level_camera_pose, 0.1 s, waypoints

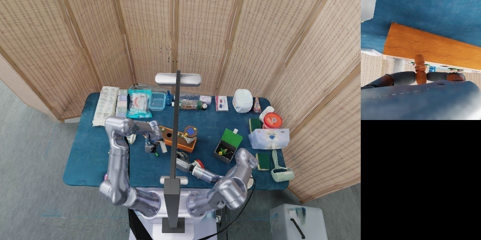R 32 1223 509, 2 49 87, -99 11 -4, 14, tips -10 102 112, -23 124 133, -28 82 85, -45 82 78, -63 85 73. L -79 1168 556, 70 56 45, -65 76 6, 25, tips -5 93 119, 14 120 146, 16 84 79, 34 89 74, 51 88 66. Camera 1331, 2 85 52, 100 -3 0
R508806377502549587401511496014t500500500i500500500m500500500r500500500l500500500 L480792389570556545435576506025t500500500i500500500m500500500r500500500l500500500

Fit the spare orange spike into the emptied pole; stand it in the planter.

R506801375496532595403523489000 L480792389570556545435576506000i500499500
